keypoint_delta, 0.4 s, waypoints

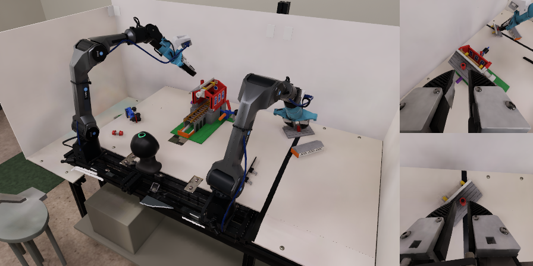R 409 647 989, 39 81 44, 86 -15 -49, 22. L -34 479 1161, 69 71 16, 22 0 -98, 26. Camera 840, 0 57 82, 100 0 0

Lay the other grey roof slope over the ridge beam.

R507509507505497501497498505 L500500500501500496499500505
